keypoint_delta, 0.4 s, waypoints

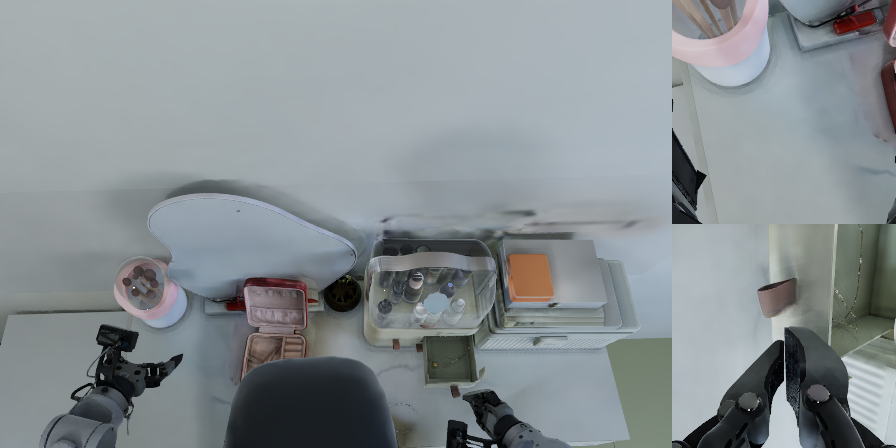R 293 1206 188, -38 66 65, -1 -70 71, 0. L -387 1097 265, 18 59 79, 98 -1 -22, 121. Camera 1299, 0 89 45, 100 0 0

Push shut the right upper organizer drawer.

R499499513500505496500499503
